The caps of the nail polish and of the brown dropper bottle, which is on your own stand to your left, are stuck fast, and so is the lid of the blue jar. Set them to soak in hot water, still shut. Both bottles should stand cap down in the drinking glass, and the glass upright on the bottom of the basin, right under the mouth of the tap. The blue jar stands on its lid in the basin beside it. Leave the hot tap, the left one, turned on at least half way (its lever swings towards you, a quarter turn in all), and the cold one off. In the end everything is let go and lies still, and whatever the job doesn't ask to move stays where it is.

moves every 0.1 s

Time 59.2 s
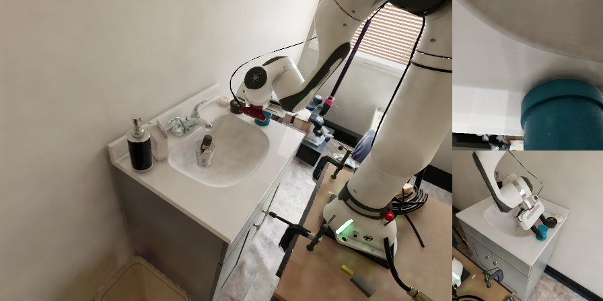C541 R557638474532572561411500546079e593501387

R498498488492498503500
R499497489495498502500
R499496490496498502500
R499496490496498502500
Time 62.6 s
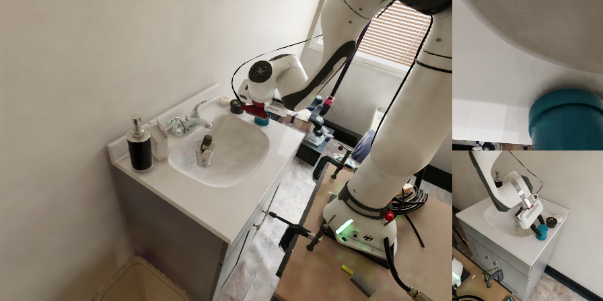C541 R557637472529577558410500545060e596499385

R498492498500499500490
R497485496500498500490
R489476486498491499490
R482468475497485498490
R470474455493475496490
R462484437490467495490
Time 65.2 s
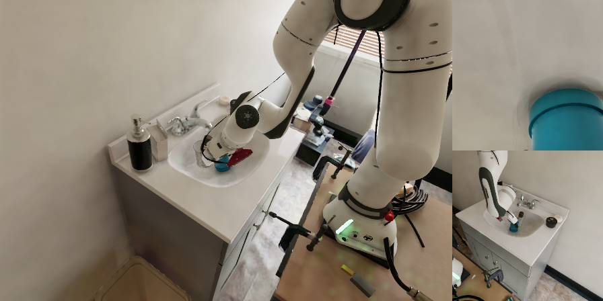C541 R515669427489590542422519440060e572513393

R498500499
hold
hold
hold
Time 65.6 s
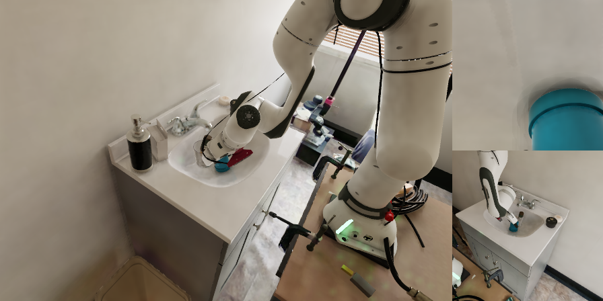C541 R515669427488590542422518440060e572513393

hold
hold
R499500500500500500515
R499500500500500500515
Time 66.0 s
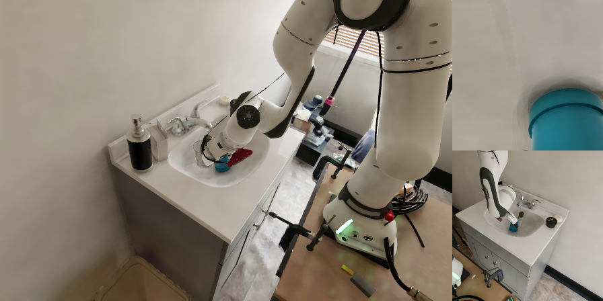C541 R514669427488590542422517440067e572513393

R500500500500500500513
hold
R502501498
R502501498
R503497497
R503492495
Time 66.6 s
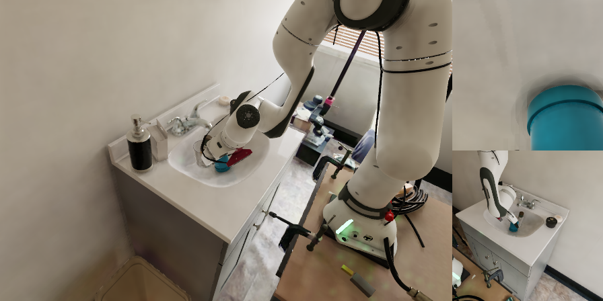C541 R514669427488590542422517440074e572513393

R504480490
R506467486
R508450481501499499500
R509437476501498499500
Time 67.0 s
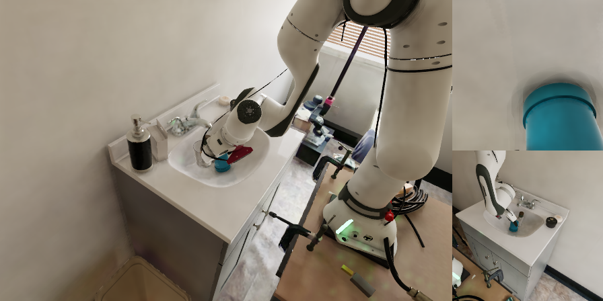C541 R513663425487591540421515440074e576509390

R507426476500493498491
R506420477499489497491
R503421482498484496480
R505436487499485497484
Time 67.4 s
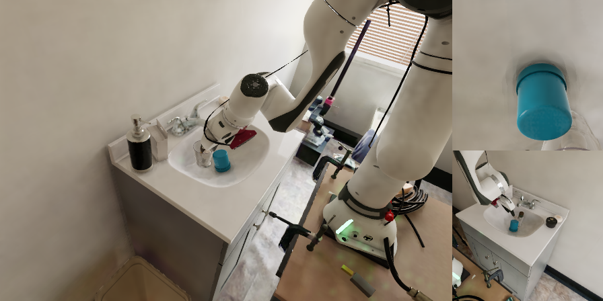C541 R511646420485592537426514434058e588500380

R502436489497481497492
R492442494495481498485
R478443498492480499486e532489472
R459453504490483503482
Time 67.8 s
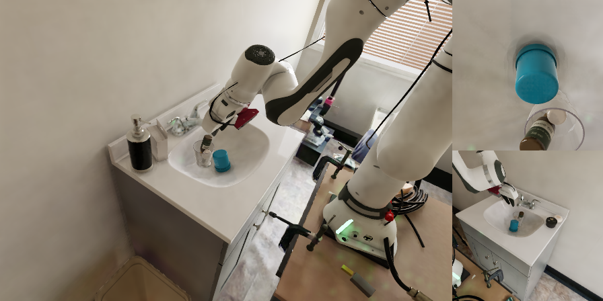C541 R505628420479593530437510423035e598495371

R443464508488486506488
R430478513486489507483
R423491518485492506489
R420503519483494503487
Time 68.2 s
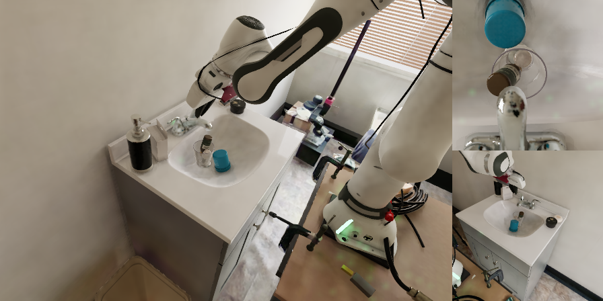C541 R487617425468593517443495418013e594497373

R417508519481495501492
R424514513482496499489
R432518509484496499493
R452527502488496499500
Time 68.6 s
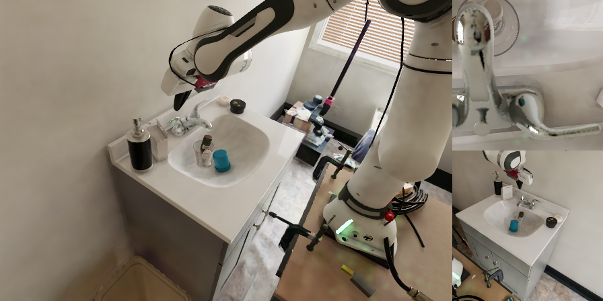C541 R467619432466594505444484419000e580504382

R467533496491496499500
R479534491493496499500
R486531489494496499500
R489521489495497500500
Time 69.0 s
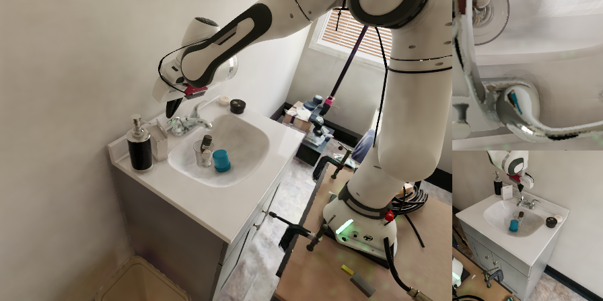C541 R462629432468595501445482419000e573510387

R491514491496497501500
R493507491497497501500
R495503491497497501500
R496501491497497501500
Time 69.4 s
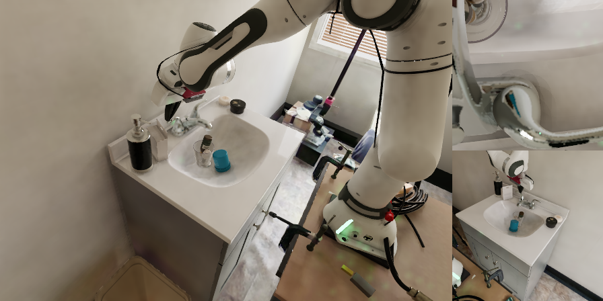C541 R461631432468595501445482419000e571512388

R496501490497497501500
R496501490497497500500
R497501490497497500500
R498501492497497500500
R499501494497498500500
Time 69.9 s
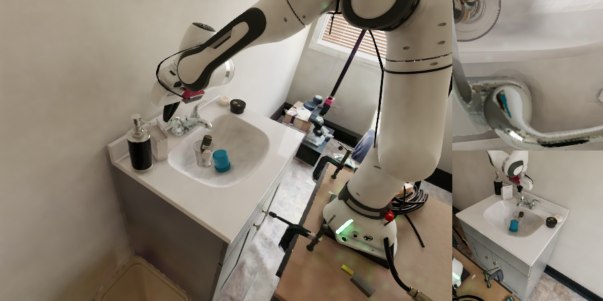C541 R459631431467594499446480418000e571512388

R501501496
R501500499
hold
hold
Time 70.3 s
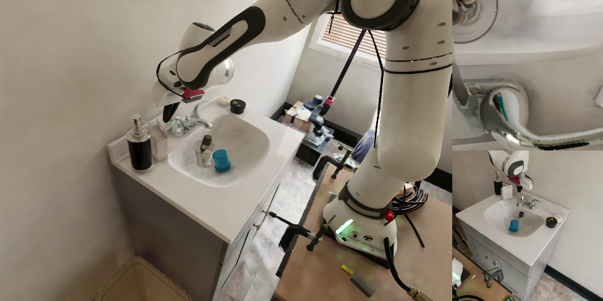C541 R459631430467594497447479418000e571512388

hold
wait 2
R503500497
R505500495
R510500490
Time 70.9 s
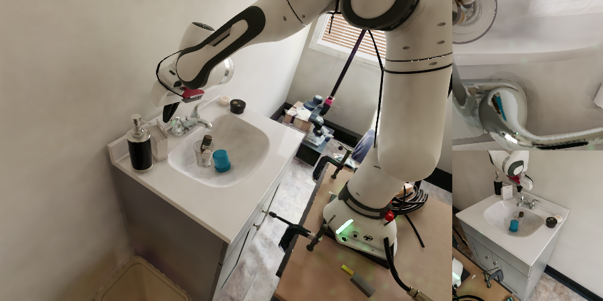C541 R459631430467594497447479418000e571512388

R515500486
R522500485
R526497486
R532496488
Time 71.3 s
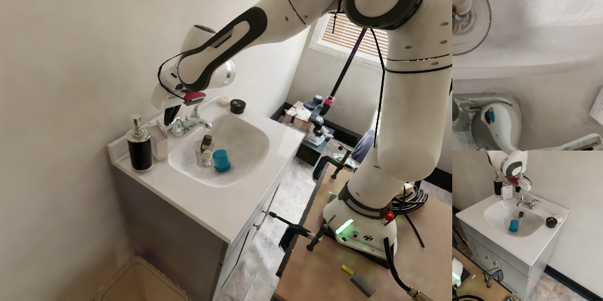C541 R461632427467594495447478418000e572511388

R536496489
R538496493
R539497496
R536497498
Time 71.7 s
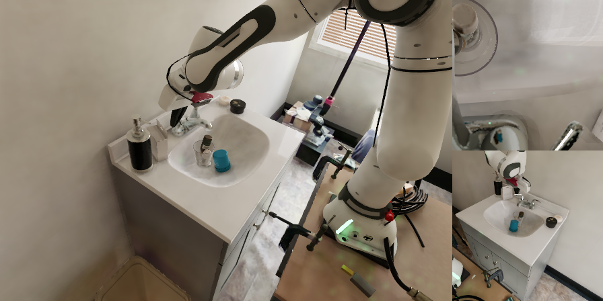C541 R468632425467594495447477418000e575508386

R532498500
R525491499
R519485498
R518470496503501500514
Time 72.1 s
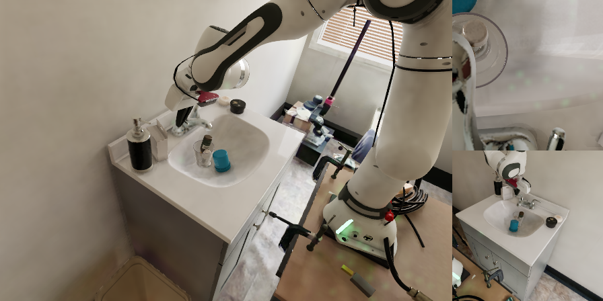C541 R472631426467594495447477418001e579506385

R519457494503501500509
R531449493502501500533
R543445493502501499527
R551449493501502499540
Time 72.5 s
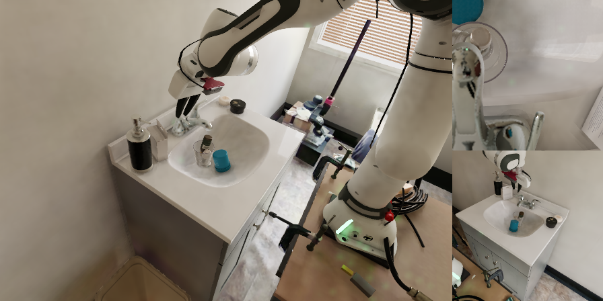C541 R474620425467594496448478417035e585501381

R554453492501502499526
R547465493501501499522
R539475493501501499510
R528487495501501500505
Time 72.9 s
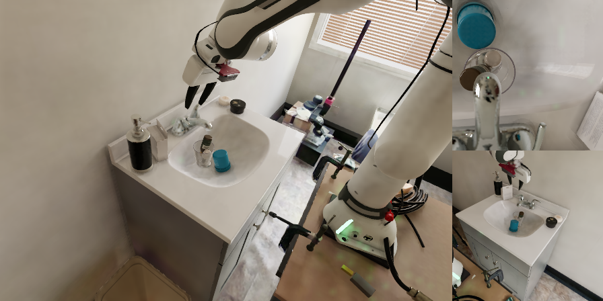C541 R485607424467594496447478418069e596496372

R520495497
R516499498
R513500499
R512499500
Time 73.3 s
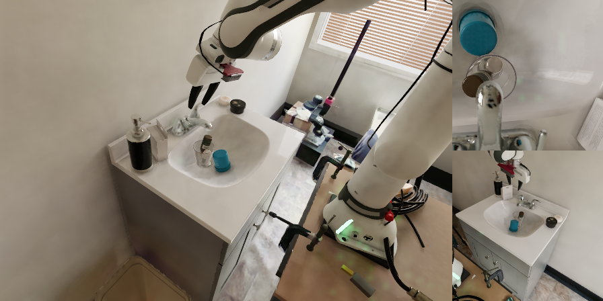C541 R488607423467594496447478418069e599495370

R510498501
R506497500
R503498500
hold
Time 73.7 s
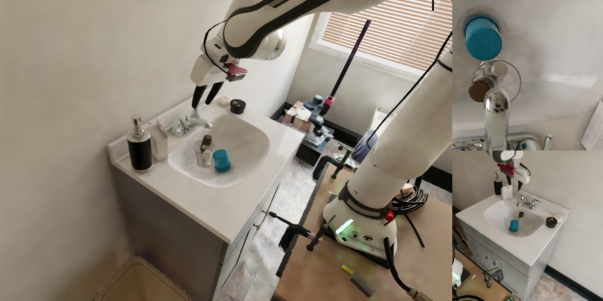C541 R490606423467594497447479418069e601494369

R498501499
R497501500
R496501500
R497501500
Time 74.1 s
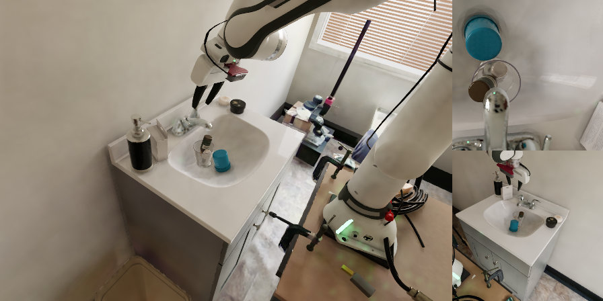C541 R490606423467594497447479418069e601494368

R497501500
R498502501
R498502501
R498502501
R498502501
R498502501
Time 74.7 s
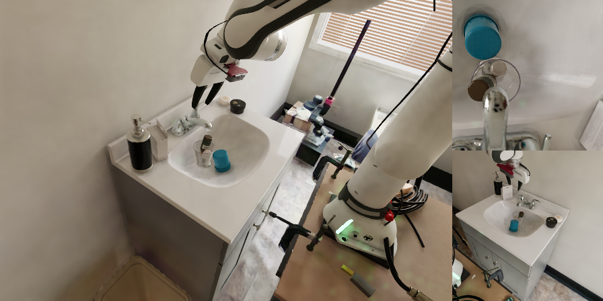C541 R490606423467594497447479418069e601494369

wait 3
R499498500
R499498500
R499498500
hold
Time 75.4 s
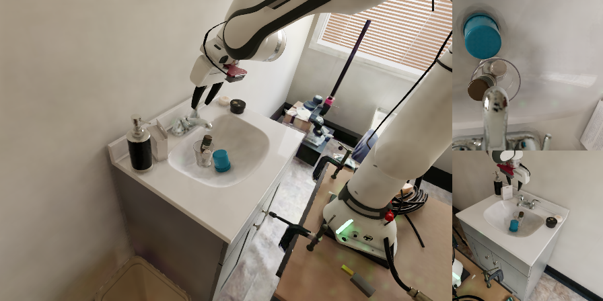C541 R490607423467594497447479418069e600494369

hold
hold
hold
hold
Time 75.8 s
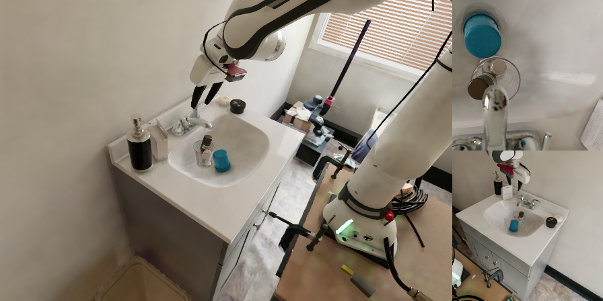C541 R489606423467594497447479418069e600494369

hold
hold
hold
hold
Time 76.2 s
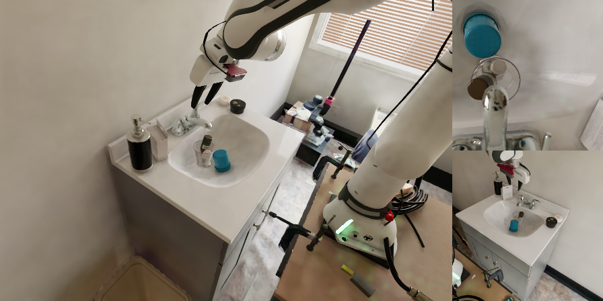C541 R489606423467594497447479418069e600494369

hold
hold
hold
hold
